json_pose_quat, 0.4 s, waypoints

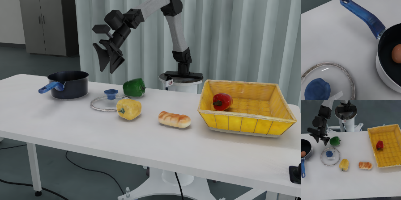R 448 -238 120, 65 -34 -68, -54 -83 -10, 74. Camera 1599 301 441, -90 -27 -34, -29 96 0
{"arm": {"position": [0.448, -0.238, 0.120], "rotation": [0.069, 0.873, -0.280, 0.393], "gripper": 0.074}}

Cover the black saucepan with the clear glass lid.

{"arm": {"position": [0.450, -0.163, 0.113], "rotation": [0.083, 0.878, -0.161, 0.443]}}
